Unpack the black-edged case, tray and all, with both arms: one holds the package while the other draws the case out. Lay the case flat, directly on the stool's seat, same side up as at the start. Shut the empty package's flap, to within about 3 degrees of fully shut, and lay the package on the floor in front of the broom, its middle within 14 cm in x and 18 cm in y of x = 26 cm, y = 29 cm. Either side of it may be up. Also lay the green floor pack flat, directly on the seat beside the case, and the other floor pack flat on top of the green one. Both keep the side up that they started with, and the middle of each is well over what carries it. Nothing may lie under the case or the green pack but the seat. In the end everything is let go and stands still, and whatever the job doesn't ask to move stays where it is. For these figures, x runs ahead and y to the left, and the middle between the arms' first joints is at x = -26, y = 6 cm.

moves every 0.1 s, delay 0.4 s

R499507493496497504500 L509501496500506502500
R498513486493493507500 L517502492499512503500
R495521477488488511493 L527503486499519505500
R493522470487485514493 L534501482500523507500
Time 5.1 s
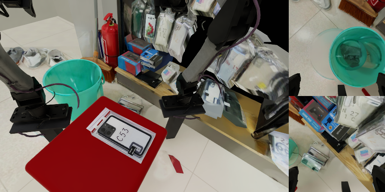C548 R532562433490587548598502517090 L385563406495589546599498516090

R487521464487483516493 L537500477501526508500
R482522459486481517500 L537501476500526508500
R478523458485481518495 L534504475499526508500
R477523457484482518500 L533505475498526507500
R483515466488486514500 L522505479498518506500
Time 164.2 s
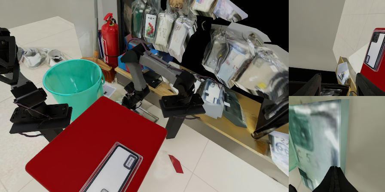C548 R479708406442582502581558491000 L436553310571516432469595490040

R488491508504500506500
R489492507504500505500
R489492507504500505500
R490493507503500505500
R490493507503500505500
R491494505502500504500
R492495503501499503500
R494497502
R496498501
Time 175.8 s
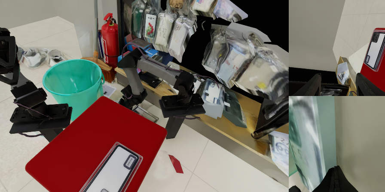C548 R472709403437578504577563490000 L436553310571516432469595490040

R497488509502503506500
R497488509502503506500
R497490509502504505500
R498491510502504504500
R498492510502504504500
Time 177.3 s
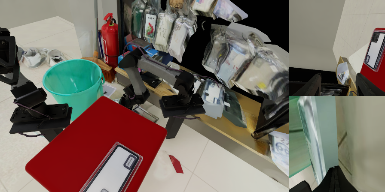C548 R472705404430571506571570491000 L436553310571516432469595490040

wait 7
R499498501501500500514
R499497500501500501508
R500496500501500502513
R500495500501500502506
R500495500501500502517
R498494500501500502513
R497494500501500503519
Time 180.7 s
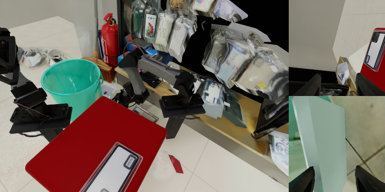C548 R464696408419558510557582493049 L436553310571516432469595490040

R507510494497500494500
R508510494497500495500
R508510495497500495500
R509510494497500495500
R508509495497500496500
R506508495498499497500
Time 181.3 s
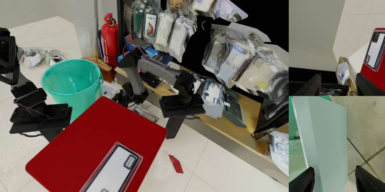C548 R463696407419558510558581493049 L436553310571516432469595490040

R505508496498499497500
R506508496498500497500
R507508496498500497500
R506508496498500497500
R505507497498500497500
R505507497498500497500
R506507497498500497500
R506507497498500497500
R505507497499500497500
R505507497499500497500
R505507497499500497500
R505507497498500497500
R505507497498499497500
R505507497498499497500
R504505498499500498500
R503503499500500499500
R501501500501500500500
R499499501501500502500
R498497502502500503500
R497495502502500503500
R496494503503500504500
R495493503503500505500
R495493503503500505500
R497493502503500504500
R497493502503500504500
R496493503503500504500
R495493503503500505500
R496493503503500505500
R497494502503500504500
R497494502503500504500
R497494502503500504500
R498495503502500503500
R499496503502500503500
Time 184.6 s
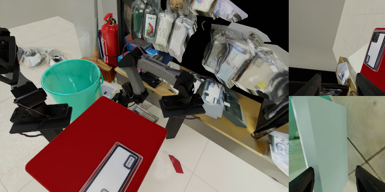C548 R463696407419558510558581493049 L436553310571516432469595490040

R499497503
R499497503
R500498503
R500498503
R500499502
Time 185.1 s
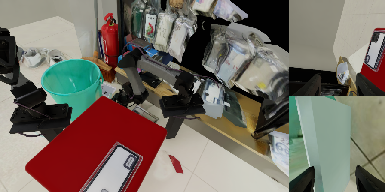C548 R462695407418556510556583494049 L436553310571516432469595490040

hold
hold
hold
hold
hold
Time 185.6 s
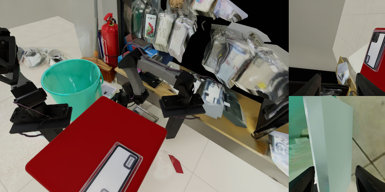C548 R462695407417555511555583495049 L436553310571516432469595490040

R498502500500500499500
R496504501500500498500
R495507501499500497492
R495510502499500495492
R496510502499500495491
R499511501499500494486
R500511500499500494488
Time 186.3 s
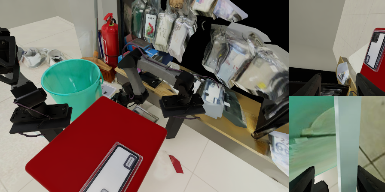C548 R462695407417555510555583495048 L436553310571516432469595490040

R500510500499500495489
R500508500499500495494
R500507500499500496484
R500506500499501497486
R499504501499501498488
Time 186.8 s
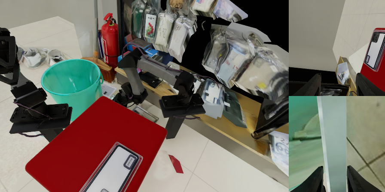C548 R462697408420559510558581495027 L436553310571516432469595490040

R497502501499501499490
R497502501499501499494
R497502501499501499494
R497502501499501499494
R497502501
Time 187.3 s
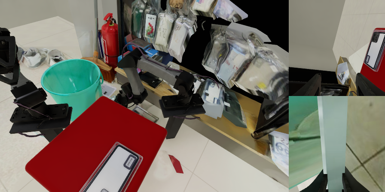C548 R463699407421561510561579495014 L436553310571516432469595490040

R497501501
R498501501
R498501501
R498501501
R498501501
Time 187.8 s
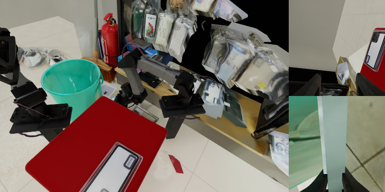C548 R463699407421561510561579495014 L436553310571516432469595490040

R498501501
R498501501
hold
R498501501
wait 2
R505501497499500499490
R512501493498500498490
R516496490
R520490487499501500490
R519482488
R514475491
R506469497500500501490
R499463501
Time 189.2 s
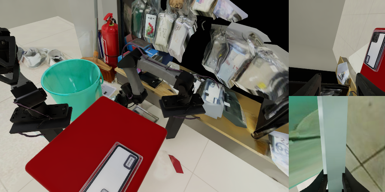C548 R464699407422561510561579495014 L436553310571516432469595490040

R493466505502500504490
R492474505502500504490
R496484502501500503490
R500488500
R499488500
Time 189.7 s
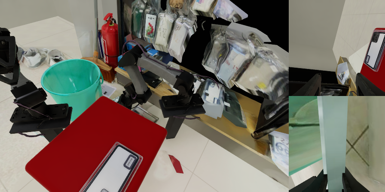C548 R470694403424564509564577493014 L436553310571516432469595490040

R499488500
R498488501
R495488503501499503490
R495491503501499503490
R497495502
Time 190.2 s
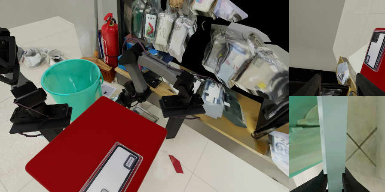C548 R469692403424564509563577493014 L436553310571516432469595490040

R499498501
hold
hold
R511480503498495503490
R523462506495491505490
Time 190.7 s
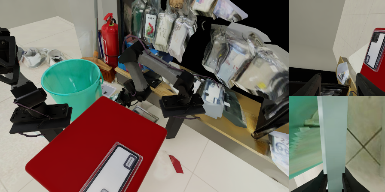C548 R468689404423563510562578493014 L436553310571516432469595490040

R531445509494487508490
R528438509494484511490
R526439497493480511490
R527443485491477510490
R528445475489477510490
R527445470487477510490
R524445463486478509490
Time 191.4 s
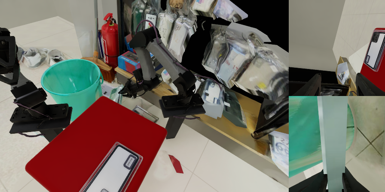C548 R477670411417555504555583493014 L436553310571516432469595490040

R520443459486478509490
R515443453485479507490
R512445449484479506490
R510447444484480504490
R508448442484480502490
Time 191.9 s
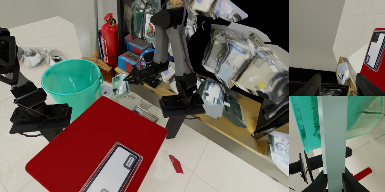C548 R485643410410541484541591501014 L436553310571516432469595490040

R504450438486479501490
R502451437487478500490
R501460442490480499490
R502468447492481498490
R502475450493483497490
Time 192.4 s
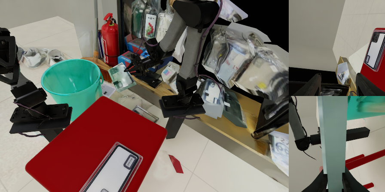C548 R487618397412531464531595507014 L436553310571516432469595490040

R502483466493488497490
R502485466495488497490
R501486463497487496490
R500483454499484496490
R500486468499489496490
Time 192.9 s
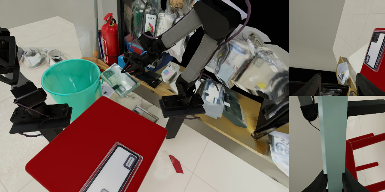C548 R486605377423529444526596513014 L436553310571516432469595490040

R500490471500490495490
R501493468501490494490
R501492459502487494490
R501491455503486494490
R500492457504487494490
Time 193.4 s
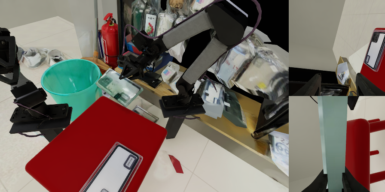C548 R486600362434530432522595521014 L436553310571516432469595490040

R500494461504488493490
R500495474503493494490
R500496479503495495490
R500497481503495495490
R500496479503494495490
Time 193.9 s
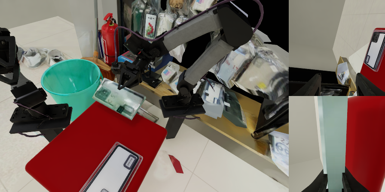C548 R487598345449536422518593531014 L436553310571516432469595490040

R498494483502495496490
R498496486502497496490
R499499489501498495490
R499499490501498495490
R498497491501497496490
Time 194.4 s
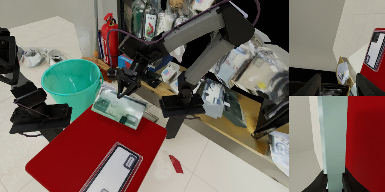C548 R487598335457540419516591537014 L436553310571516432469595490040

R497496490501497496490
R497496490501497496490
R498499492501498495490
R498502496501499494490
R498502498501500494490
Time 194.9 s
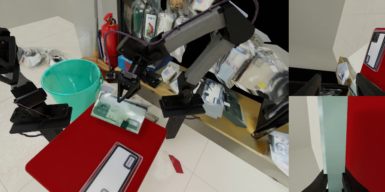C548 R488598331461542418515590540014 L436553310571516432469595490040

R498501499500500494490
R498501498500500494490
R499501498500499495490
R500501498500499495490
R501502499500500496490
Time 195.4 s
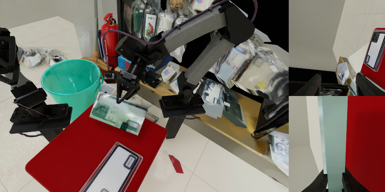C548 R488597329462543418513590541014 L436553310571516432469595490040

R502502500
hold
hold
hold
hold
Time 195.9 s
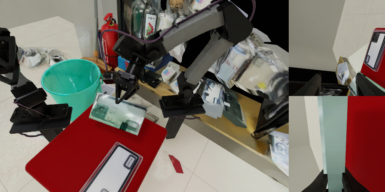C548 R487597329464545418517589542014 L436553310571516432469595490040

hold
R499509500
R499517500
R499522500
R501523500
R501519500
R500516500500500503490
R500512500500500503490
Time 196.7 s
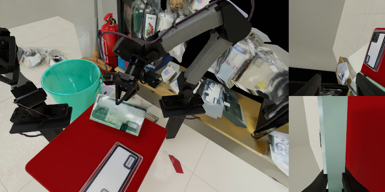C548 R487599329465545418519589542014 L436553310571516432469595490040

R502513501505500500514
R502513502511500498510
R503512501512499497507
R502513502516499496509
R502515503519499495511
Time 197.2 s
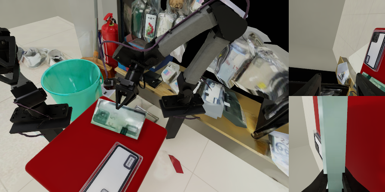C548 R487604329465546418519589542015 L436553310571516432469595490040

R503515503516500495506
R504513504511500496500
R505511506507500497500
R504508505505500498500
R502505503503499500500
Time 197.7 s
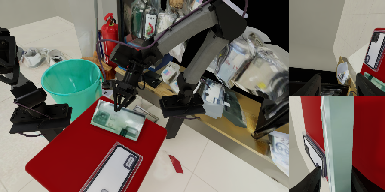C548 R486607328467558426522581554034 L436553310571516432469595490040

R501504502
R501503501
R501502501
hold
hold
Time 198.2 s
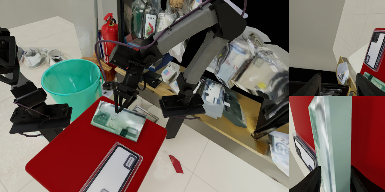C548 R487609329469564430525577559034 L436553310571516432469595490040

hold
R503501507
R507501514
R511497519
R514493522
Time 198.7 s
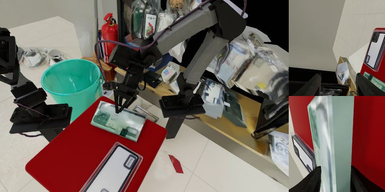C548 R487609329469565430523576561034 L436553310571516432469595490040

R516480519
R516468516497497501500
R516480518499498501500
R518499522500500500500
R523518524501501497500
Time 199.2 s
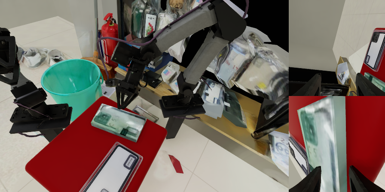C548 R489610336469567433526574562034 L436553310571516432469595490040

R525527524501501496500
R526532524501501496500
R526534524502501496500
R526536525502501495500
R526536525503501496500
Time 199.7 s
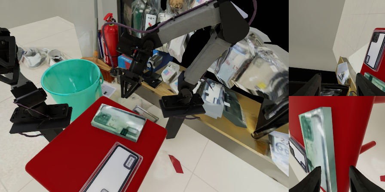C548 R492608347466568436526573563034 L436553310571516432469595490040

R526536525503501496500
R526536524504501496540
R525536525504501496540
R524535525505501497536
R523535526505501498516
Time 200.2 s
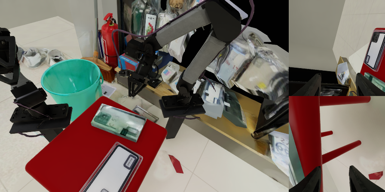C548 R498619359464572441532569565034 L436553310571516432469595490040

R523535525506501498508
R523535525506501498500
R523536525506501498500
R522536525506501498500
R522536524506501498500
